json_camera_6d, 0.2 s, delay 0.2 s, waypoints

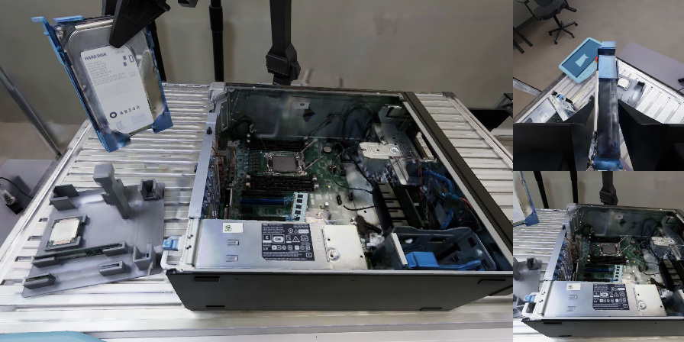R -172 -162 310, -43 89 12, -71 -42 57, 20. Camera 471, 6 -66 -75
{"arm": {"position": [-0.172, -0.162, 0.310], "rotation": [-0.559, -0.163, -0.813, -0.706, -0.420, 0.570], "gripper": 0.020}}

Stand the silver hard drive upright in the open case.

{"arm": {"position": [-0.113, -0.185, 0.280], "rotation": [-0.431, -0.112, -0.895, -0.876, -0.186, 0.445], "gripper": 0.000}}
